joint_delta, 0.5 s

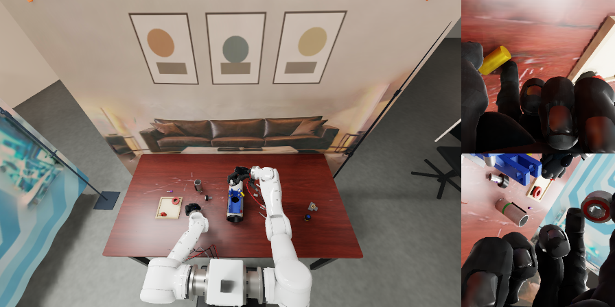R joints -39 -88 82 -41 -20 -27 68, 514 6 271, -81 57 -16, -56 -66 50, 23, tips -52 -138 167, -24 -165 159, -30 -151 102, -14 -149 95, -3 -130 70. L joints 93 -68 -64 -97 95 39 -42, 436 244 8, 12 -14 -98, 75 67 0, 27, tips -26 137 201, -10 163 189, -1 133 118, 2 131 100, 14 126 83. Camera -71 -30 1282, 63 4 -77, 4 -100 -2

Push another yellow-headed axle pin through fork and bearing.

R500500500500500500500492t500500500i500499500l500500500 L498500500502498495498489t506505497i503494496r500500500l500500500
